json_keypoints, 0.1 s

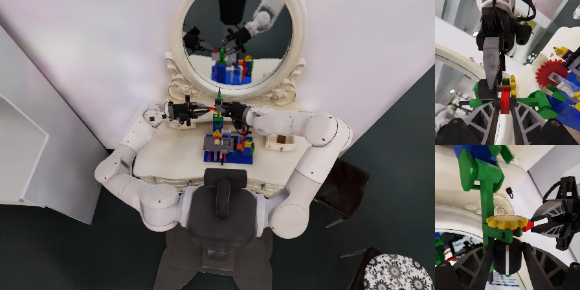R 522 34 288, 53 78 -33, -66 63 41, 35. L 501 95 269, 24 -96 -14, -50 1 -87, 11. Camera -199 12 1242, 47 2 -88, 6 -100 1
{"right": {"points": [458.1, -59.1, 327.5, 540.2, 17.0, 276.3, 503.7, 51.6, 299.0]}, "left": {"points": [472.8, 209.9, 286.3, 493.7, 94.8, 255.4, 509.3, 94.6, 282.6]}}

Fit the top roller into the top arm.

{"right": {"points": [457.7, -59.9, 325.2, 543.3, 13.1, 271.5, 498.1, 55.3, 299.9]}, "left": {"points": [472.9, 210.1, 286.1, 496.5, 94.9, 260.3, 506.4, 94.7, 277.7]}}
